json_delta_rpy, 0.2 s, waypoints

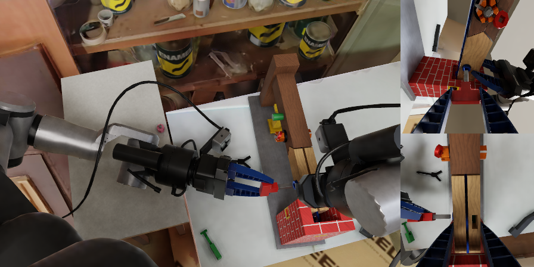R 418 -69 150, 16 22 -96, 76 -65 -2, 40. L 364 1 123, 48 -87 8, 15 17 97, 44. Camera 152 -21 775, 29 28 -91, 69 -72 0

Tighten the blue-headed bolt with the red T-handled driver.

{"right": {"position": {"x": -0.3, "y": 0.1, "z": 0.2}, "grip": 0.00}, "left": {"position": {"x": 2.9, "y": -2.2, "z": 0.3}, "rotation": {"roll": 0.6, "pitch": -0.3, "yaw": 0.0}, "grip": 0.00}}
